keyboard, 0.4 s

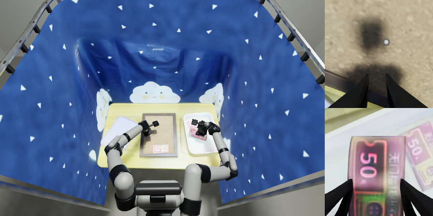R 269 1259 622, -39 91 13, 31 0 95, 60. L -130 1295 617, 13 99 6, 48 -1 -88, 22. Camera 1343, -1 83 56, 100 1 0

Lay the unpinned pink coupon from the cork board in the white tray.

R> d25 f28 w3 e1 x4 L> d22 f7 w4 j1
